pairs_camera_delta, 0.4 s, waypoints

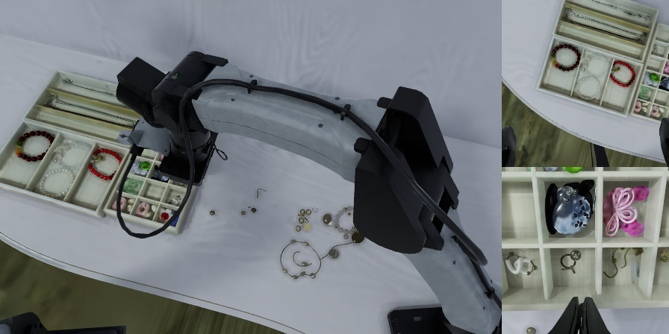R -108 6 618, -16 40 90, 26 -87 43, 5. L -358 -85 375, -6 0 100, 100 -5 6, 98. Camera 608, 3 -44 -90

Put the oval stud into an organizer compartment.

R: position x=-15 y=-4 z=-12 rotation rx=+0.2 ry=-3.8 rz=+1.4 grip=-4 | L: position x=+0 y=+0 z=+0
